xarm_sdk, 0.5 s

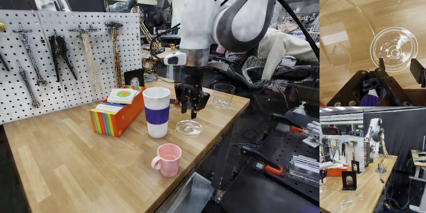R 400 144 73, -1 2 -100, -99 13 1, 46. Camera 111 532 346, 67 -58 -46, -67 -75 -2
arm.set_servo_cartesian([399.6, 143.6, 73.1, 179.2, 1.1, -97.7])
arm.set_gripper_position(443)

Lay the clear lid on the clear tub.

arm.set_servo_cartesian([397.9, 142.5, 31.8, 180.1, 0.3, -100.0])
arm.set_gripper_position(450)
